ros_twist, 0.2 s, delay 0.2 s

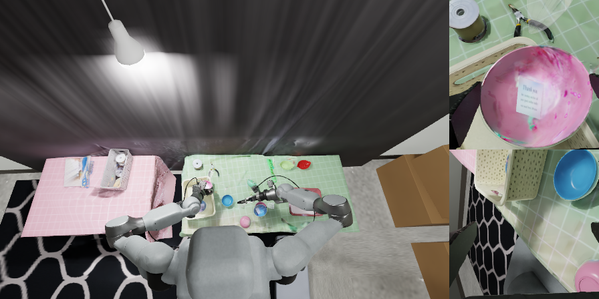R 314 -114 164, -10 82 -56, 29 -52 -81, 99. L 431 113 160, 56 -16 -81, -27 -96 1, 90. Camera 64 -20 1560, 41 0 -91, -3 -100 -1

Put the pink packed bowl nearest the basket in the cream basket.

right_twist: {linear: {x: 0.026, y: 0.068, z: -0.069}, angular: {x: -0.63, y: -0.53, z: 0.48}}
right_gripper: {position: 0.100}
left_twist: {linear: {x: 0.007, y: 0.039, z: -0.253}, angular: {x: -0.01, y: -0.01, z: 0.10}}
left_gripper: {position: 0.060}
